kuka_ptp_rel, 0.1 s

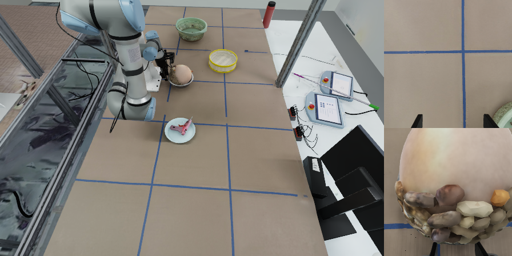R joints 0 -55 109 -101 78 92, 174 -32 54, 19 0 -98, -1 -100 0, 59. L joints -93 -88 -95 -88 -135 3, 479 852 244, 4 2 -100, -4 -100 -2, 87. Camera 422 -1139 995, -3 58 -82, 100 6 0

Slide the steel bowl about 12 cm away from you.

R: PTP_REL {A1 0.06, A2 -0.03, A3 -0.10, A4 0.14, A5 -0.69, A6 -0.03}
R: GRIP(60.4)
